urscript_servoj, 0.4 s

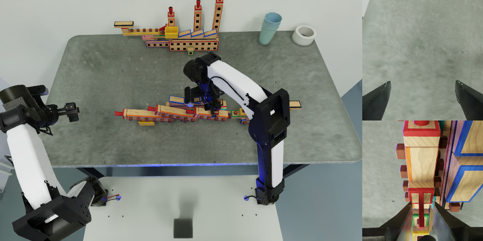R joints 36 115 104 -86 14 -54, 320 -134 114, 1 -27 -96, 100 1 1, 21. L joints 32 58 61 -58 13 18, 242 403 204, 56 10 -82, 18 -98 1, 74. Camera -125 -9 823, 48 1 -88, -1 -100 -1
servoj([0.6227, 2.0144, 1.8220, -1.4984, 0.2416, -0.9444]) # right
rq_move(194) # right
servoj([0.5504, 1.0060, 1.0641, -1.0202, 0.2282, 0.3075]) # left
rq_move(41) # left

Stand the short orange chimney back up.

servoj([0.6144, 2.0072, 1.7645, -1.4518, 0.2502, -0.9506]) # right
rq_move(197) # right
rq_move(40) # left
